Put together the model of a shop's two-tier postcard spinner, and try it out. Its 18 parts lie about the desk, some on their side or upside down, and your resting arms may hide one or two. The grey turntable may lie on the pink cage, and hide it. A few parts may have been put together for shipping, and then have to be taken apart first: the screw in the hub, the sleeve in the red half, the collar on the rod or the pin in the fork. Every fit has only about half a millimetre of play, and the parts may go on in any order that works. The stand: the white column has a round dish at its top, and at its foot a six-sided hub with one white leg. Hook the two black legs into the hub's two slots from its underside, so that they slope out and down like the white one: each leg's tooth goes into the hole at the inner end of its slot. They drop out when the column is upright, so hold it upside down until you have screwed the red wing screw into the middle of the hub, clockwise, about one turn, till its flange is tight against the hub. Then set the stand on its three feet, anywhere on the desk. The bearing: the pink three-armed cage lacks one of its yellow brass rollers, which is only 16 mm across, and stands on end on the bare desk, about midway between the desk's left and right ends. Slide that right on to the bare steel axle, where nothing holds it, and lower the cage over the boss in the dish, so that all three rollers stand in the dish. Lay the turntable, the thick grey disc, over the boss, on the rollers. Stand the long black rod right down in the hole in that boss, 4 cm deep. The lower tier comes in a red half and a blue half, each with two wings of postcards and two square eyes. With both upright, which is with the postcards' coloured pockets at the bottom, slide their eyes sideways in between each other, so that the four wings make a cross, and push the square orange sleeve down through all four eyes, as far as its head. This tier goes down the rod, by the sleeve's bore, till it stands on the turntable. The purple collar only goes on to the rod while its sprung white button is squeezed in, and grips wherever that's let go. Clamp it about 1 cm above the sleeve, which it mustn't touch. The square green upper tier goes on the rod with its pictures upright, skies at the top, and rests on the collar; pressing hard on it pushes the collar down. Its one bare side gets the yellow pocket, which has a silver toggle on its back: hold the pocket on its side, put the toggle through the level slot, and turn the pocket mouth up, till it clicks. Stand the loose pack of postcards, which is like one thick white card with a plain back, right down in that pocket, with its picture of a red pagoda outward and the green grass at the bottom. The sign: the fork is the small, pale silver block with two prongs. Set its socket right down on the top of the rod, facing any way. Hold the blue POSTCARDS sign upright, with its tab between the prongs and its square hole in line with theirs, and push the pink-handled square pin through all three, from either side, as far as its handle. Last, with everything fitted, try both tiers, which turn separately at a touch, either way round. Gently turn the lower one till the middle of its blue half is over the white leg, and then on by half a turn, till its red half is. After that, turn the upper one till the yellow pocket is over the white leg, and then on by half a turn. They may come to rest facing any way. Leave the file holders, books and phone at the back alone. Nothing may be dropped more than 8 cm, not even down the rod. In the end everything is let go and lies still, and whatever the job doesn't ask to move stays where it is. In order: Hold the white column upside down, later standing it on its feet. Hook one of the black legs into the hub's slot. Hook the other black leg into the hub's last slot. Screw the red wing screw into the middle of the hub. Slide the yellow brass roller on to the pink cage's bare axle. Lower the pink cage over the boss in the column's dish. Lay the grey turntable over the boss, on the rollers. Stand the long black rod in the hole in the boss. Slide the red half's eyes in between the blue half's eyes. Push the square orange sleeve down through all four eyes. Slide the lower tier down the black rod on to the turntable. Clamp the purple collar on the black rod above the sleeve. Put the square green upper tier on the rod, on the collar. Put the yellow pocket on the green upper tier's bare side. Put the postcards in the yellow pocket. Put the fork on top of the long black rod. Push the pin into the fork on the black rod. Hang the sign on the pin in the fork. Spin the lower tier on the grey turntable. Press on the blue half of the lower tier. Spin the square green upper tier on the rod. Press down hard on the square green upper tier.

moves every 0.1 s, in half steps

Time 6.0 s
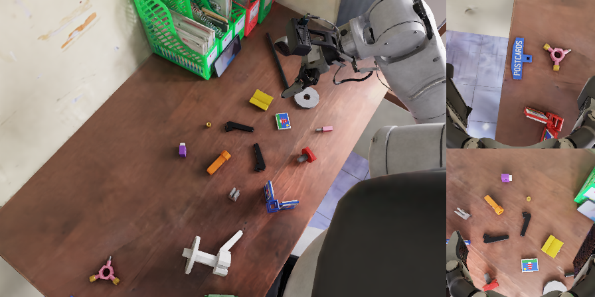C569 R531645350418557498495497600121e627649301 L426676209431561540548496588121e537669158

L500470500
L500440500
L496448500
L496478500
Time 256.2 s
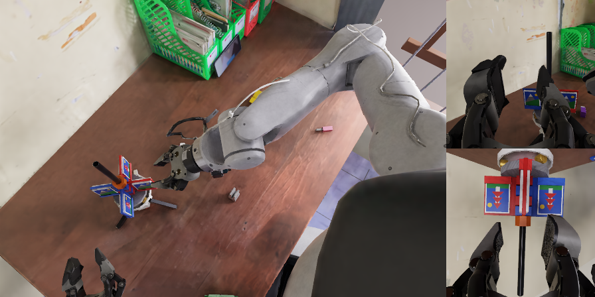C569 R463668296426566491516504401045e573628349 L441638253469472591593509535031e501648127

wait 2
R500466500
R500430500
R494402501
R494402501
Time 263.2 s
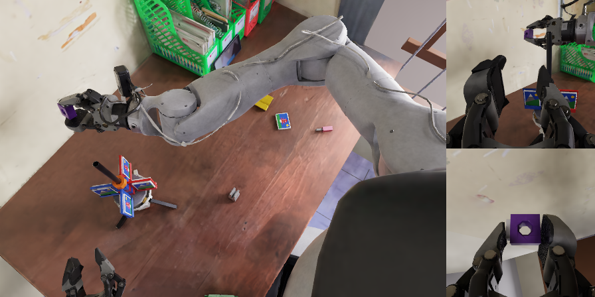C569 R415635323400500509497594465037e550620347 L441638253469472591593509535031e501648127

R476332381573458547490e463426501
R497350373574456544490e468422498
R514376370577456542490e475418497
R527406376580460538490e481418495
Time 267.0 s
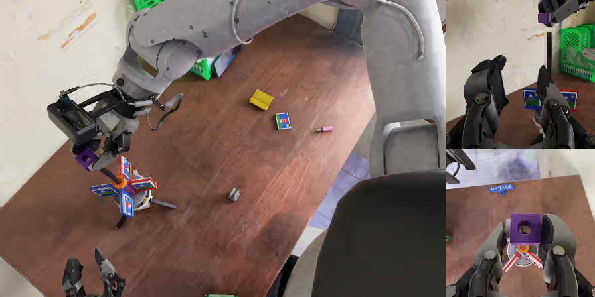C569 R440627289441549436426498567037e551568340 L441638253469472591593509535031e501648127

R502514499
R502514499
R502512499
R502508499
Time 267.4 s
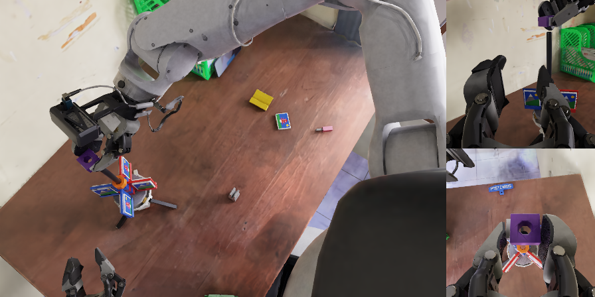C569 R440629289441549436426499567037e550568340 L441638253469472591593509535031e501648127

R502506499
R503506501
R503506501
hold
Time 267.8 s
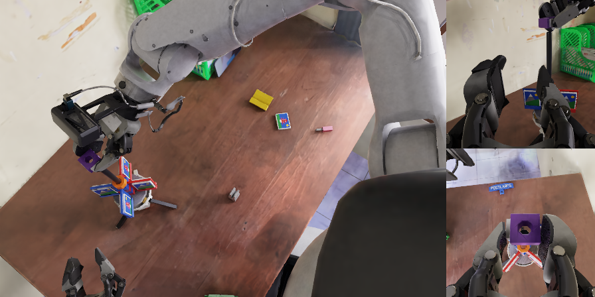C569 R440629290441549436426499567037e550569340 L441638253469472591593509535031e501648127

hold
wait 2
R500502500498500501490
R502506499497500502490
R502508499
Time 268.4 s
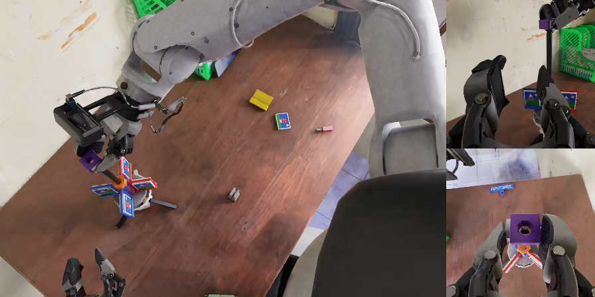C569 R440630289441548436426499567037e550569340 L441638253469472591593509535031e501648127

R502508499
R500508500
R500508500
R500506500
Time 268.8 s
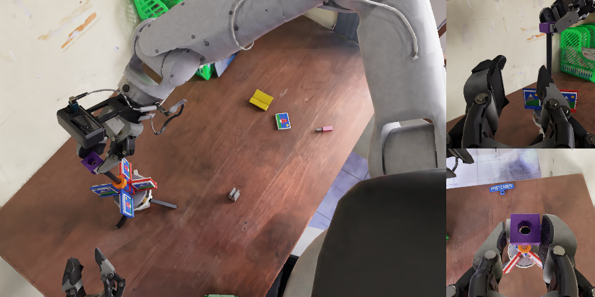C569 R441632289441548435426499567037e550570341 L441638253469472591593509535031e501648127

R500506500
R500508500
R500510500
R500508500
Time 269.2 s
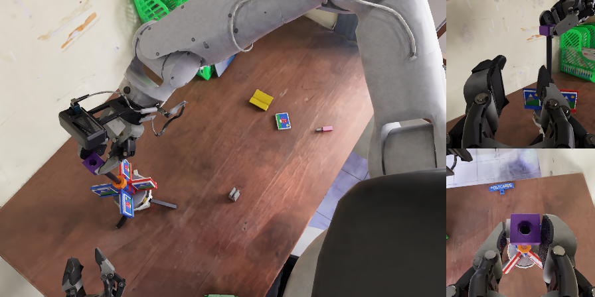C569 R440633289441548435426499567037e550571341 L441638253469472591593509535031e501648127

R500506500
R500506500
R500508500
R500508500
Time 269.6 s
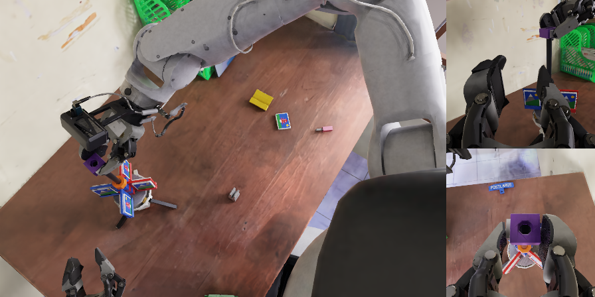C569 R440634289441548435426499567037e549571341 L441638253469472591593509535031e501648127

R500508500
R500508500
R500510500
R500508500
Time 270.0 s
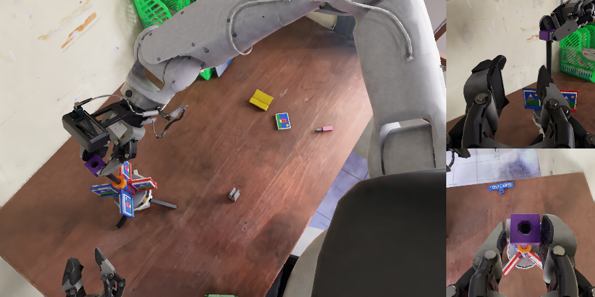C569 R440635289440547435426499567037e549572341 L441638253469472591593509535031e501648127

R501506502
R500500500
hold
hold
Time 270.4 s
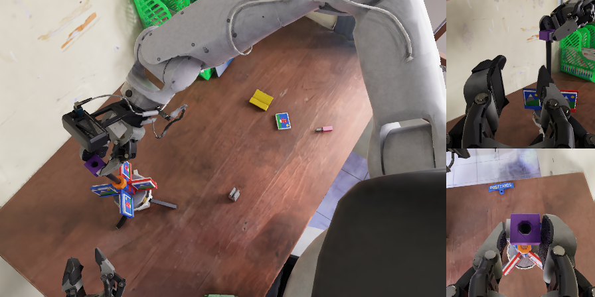C569 R440635289440547435426499568037e549572341 L441638253469472591593509535031e501648127

hold
R501502502
hold
R501504502
R501508502
R501510502
R501510502
R501514502
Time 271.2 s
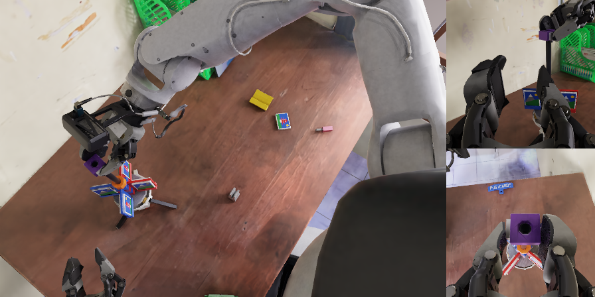C569 R440635289440547435426499567037e549572341 L441638253469472591593509535031e501648127

R503518501
R503520501
R504520502
R500500500500500500490
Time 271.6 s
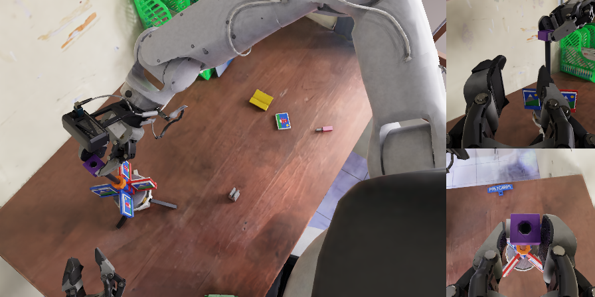C569 R440635289440546435426499567037e549572341 L441638253469472591593509535031e501648127

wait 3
R504502502
R507500503
R509500504501500497490
R507500503
R504502502
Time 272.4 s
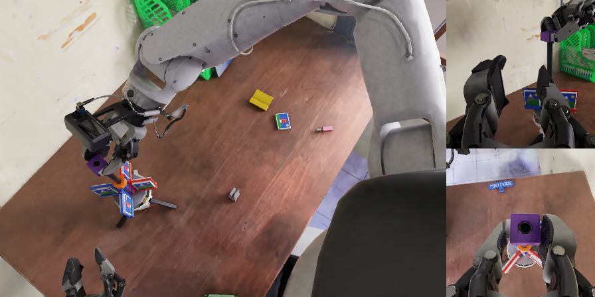C569 R441636290441548435426499567037e549572341 L441638253469472591593509535031e501648127

R500502500
R500504500
R500504500
R500506500
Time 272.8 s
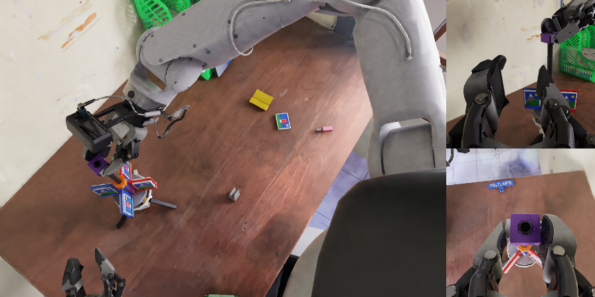C569 R441637290441548435426499567037e549572342 L441638253469472591593509535031e501648127

R500508500
R500508500
R500506500
R498506501
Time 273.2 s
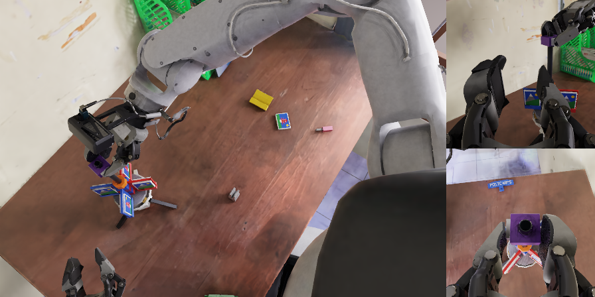C569 R441638290441548435426499567037e549573342 L441638253469472591593509535031e501648127

R498508501
R500508500
R500506500
R500506500
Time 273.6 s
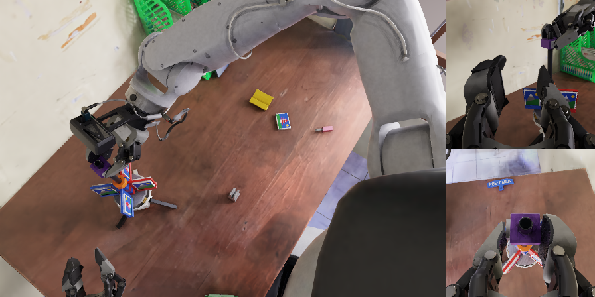C569 R441640290441548435426499567037e548574342 L441638253469472591593509535031e501648127

R500506500
R500508500
R500506500
hold
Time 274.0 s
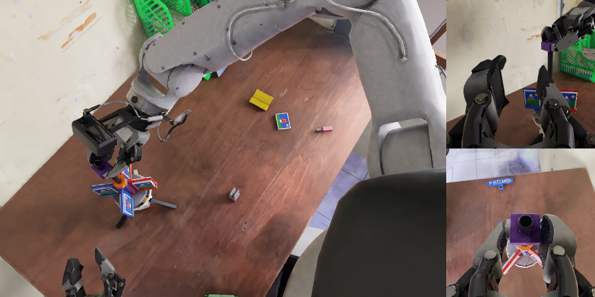C569 R441641290441548435426499567037e548574342 L441638253469472591593509535031e501648127

hold
hold
hold
R500510500
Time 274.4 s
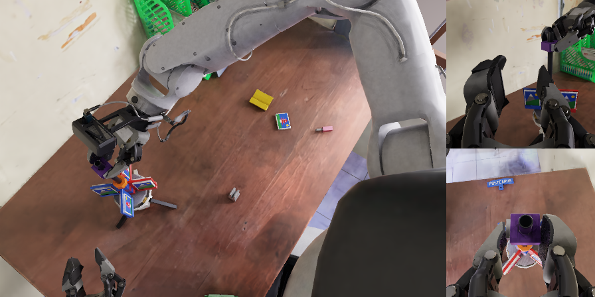C569 R441642290440547435426499567037e548574342 L441638253469472591593509535031e501648127

R500522500
R503522501
R501520502
R500520500
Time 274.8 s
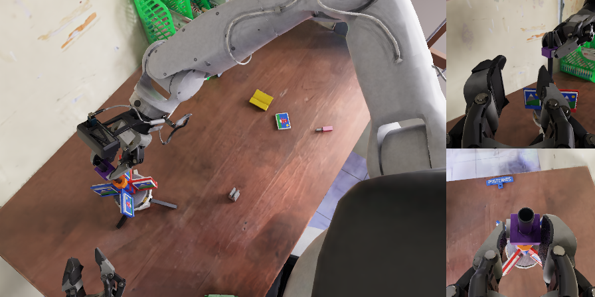C569 R441645290440547435426499567037e547576342 L441638253469472591593509535031e501648127

R500520500
R499518498
R499518498
R502516499
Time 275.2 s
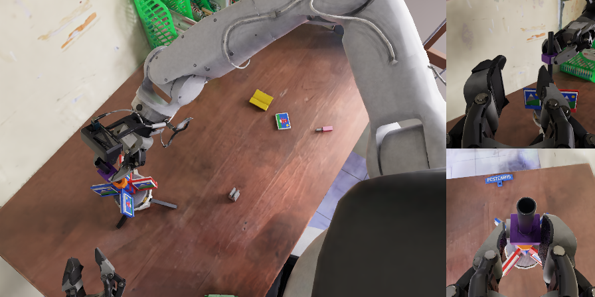C569 R441649290440547435426499567037e545578342 L441638253469472591593509535031e501648127

R502514499
R500512500
R500512500
R500512500
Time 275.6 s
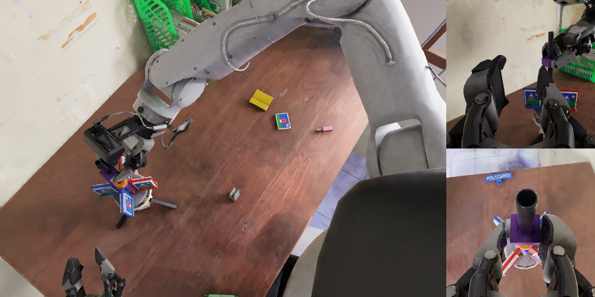C569 R441651290440547435426499567037e545579342 L441638253469472591593509535031e501648127

R500512500
R499510498
R499510498
R500510500
